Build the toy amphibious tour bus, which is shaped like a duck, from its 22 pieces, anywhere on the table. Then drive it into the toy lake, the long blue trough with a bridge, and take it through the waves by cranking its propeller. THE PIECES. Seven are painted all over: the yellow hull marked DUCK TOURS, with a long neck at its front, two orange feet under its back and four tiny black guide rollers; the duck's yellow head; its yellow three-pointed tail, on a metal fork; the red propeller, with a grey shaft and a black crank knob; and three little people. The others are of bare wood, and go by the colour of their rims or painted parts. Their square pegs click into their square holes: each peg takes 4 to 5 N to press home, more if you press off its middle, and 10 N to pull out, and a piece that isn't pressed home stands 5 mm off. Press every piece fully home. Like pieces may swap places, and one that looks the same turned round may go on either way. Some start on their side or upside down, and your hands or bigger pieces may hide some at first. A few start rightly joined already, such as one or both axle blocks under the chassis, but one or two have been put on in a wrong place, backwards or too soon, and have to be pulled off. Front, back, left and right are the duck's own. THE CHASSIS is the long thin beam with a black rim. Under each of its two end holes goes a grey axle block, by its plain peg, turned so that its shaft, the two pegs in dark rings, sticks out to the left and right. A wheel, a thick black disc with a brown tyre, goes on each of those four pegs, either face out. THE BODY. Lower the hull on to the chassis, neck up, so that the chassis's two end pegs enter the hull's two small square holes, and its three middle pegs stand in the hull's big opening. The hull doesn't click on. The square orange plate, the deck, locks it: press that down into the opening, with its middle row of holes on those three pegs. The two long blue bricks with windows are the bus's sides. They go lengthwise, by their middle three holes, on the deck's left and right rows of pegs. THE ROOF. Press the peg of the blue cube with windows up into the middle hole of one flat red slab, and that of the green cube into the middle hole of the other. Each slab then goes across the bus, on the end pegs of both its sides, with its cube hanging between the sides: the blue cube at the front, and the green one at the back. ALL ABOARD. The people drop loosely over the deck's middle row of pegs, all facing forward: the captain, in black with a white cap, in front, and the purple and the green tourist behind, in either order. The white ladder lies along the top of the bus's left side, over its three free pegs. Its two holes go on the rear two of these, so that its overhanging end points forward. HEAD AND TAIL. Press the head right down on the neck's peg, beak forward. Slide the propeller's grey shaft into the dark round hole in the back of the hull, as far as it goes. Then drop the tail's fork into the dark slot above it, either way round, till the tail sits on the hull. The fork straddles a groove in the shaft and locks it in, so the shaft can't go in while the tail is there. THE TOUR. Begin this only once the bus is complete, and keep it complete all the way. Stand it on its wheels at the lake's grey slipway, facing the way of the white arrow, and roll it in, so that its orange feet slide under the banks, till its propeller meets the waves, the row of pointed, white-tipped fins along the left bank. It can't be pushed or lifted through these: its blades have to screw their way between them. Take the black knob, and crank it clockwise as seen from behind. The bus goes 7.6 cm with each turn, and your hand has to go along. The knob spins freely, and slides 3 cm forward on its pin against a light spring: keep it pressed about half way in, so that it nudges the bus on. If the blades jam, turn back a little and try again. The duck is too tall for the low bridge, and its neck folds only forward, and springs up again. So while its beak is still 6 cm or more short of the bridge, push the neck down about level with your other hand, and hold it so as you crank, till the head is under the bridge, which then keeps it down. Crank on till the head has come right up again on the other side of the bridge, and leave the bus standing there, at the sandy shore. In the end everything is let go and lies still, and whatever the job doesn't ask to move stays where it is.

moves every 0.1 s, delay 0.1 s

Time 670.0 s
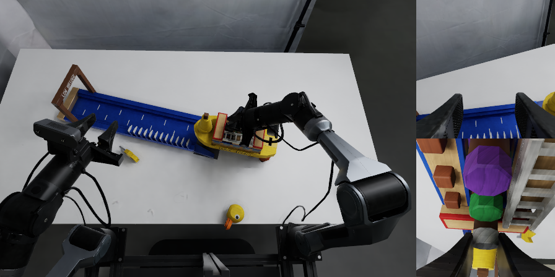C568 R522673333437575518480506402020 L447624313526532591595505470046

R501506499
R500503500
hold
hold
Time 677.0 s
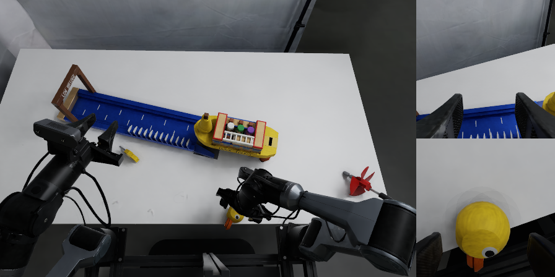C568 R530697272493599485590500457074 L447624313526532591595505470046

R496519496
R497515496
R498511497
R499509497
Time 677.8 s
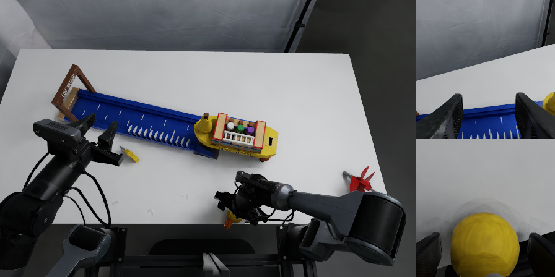C568 R529704271492599485591501458074 L447624313526532591595505470046

R500503498
R500503498
R500503498497501499460
R500502498498501500460
R500501499499500500460
R500500500499501500460
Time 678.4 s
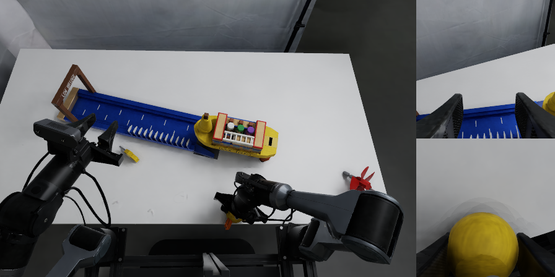C568 R529705271493598484591500458052 L447624313526532591595505470046

R500500500499501500460
R500500500499501500460
R500495500
R501491500
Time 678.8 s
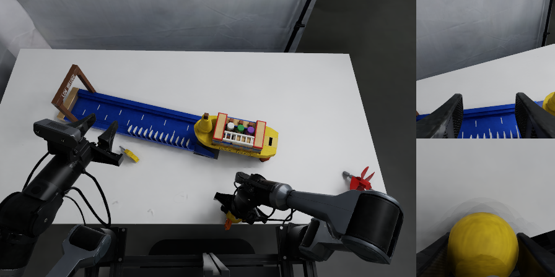C568 R529705270492598483591500458052 L447624313526532591595505470046

R500482501
R500473501
R500475501
R502480501
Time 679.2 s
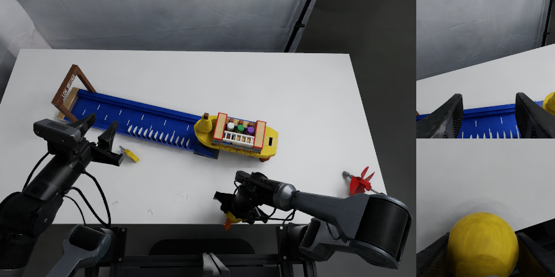C568 R528700270491598483591501458052 L447624313526532591595505470046

R502488501
R502492502
R502495502
R501495502
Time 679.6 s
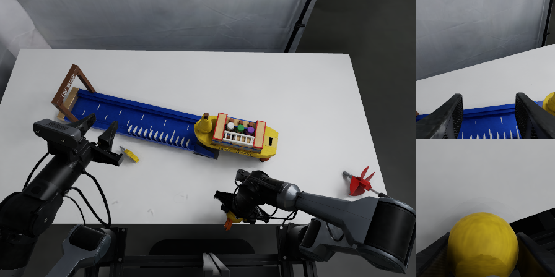C568 R529697270492598482591500458052 L447624313526532591595505470046

R501495502
R501496502
R501496502
R501496502
R501496502
R501496502
R501496502
R501497502
hold
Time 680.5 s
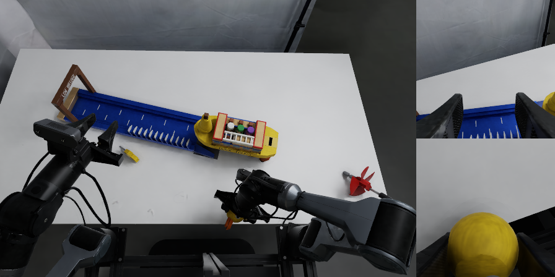C568 R529696270492598483591500457052 L447624313526532591595505470046

hold
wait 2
R500495507503497501490 L500489498502501498500
R501491514506495501490 L500478496505501497500
R500481527510492503490 L499460491509501495500
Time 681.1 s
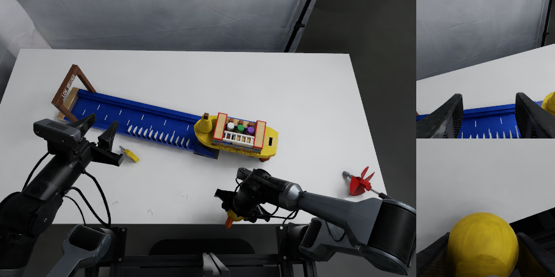C568 R529695272492598484591501458052 L447623313527532591595505470046

R499473536513490504490 L499446487512500492500
R497465545515492506490 L500438482513501489500
R495461549516496508490 L501436479512502487500
R492460549514502511490 L503436477511504486505
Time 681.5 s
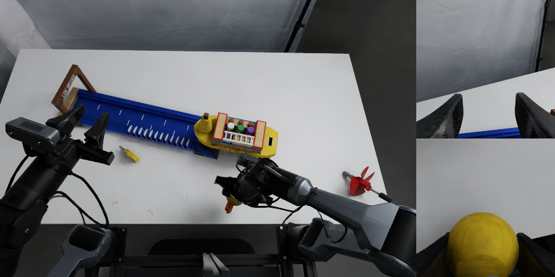C568 R528686284486599497593512465052 L448606309531516594595500469046

R489459548511507513490 L506438477509505485505
R486462544507511514490 L512445480505507484506
R484464540505513516490 L518451482501510482500
R483468535502514517490 L525469494494512483506
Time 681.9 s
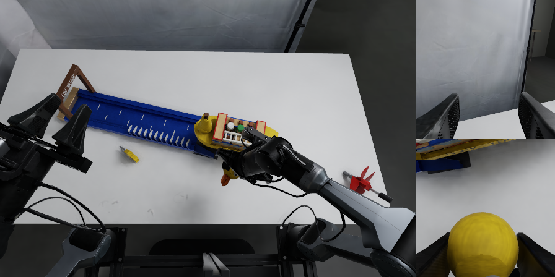C568 R525673300473596512586529459052 L449584301538498593592489462053

R484472533500515517490 L528484505489512485505
R487482524500510512490 L521496508489508491500
R486483525500511513490 L523508515486508493500
R485481529499513515490 L527516521483509493500
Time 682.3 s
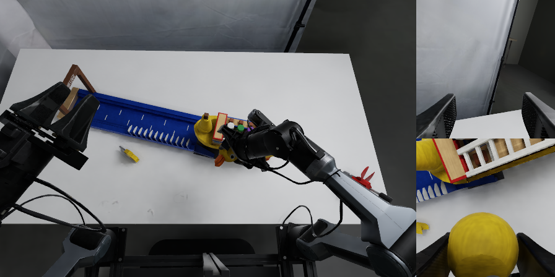C568 R521665308461591517574542447052 L456577301548498588584472454058

R484478533499516517490 L529525525481509493500
R484477533499516518490 L529530526480509494500
R487483526499512514490 L521525520484506496500
R488485525499511513490 L518530520484505498500
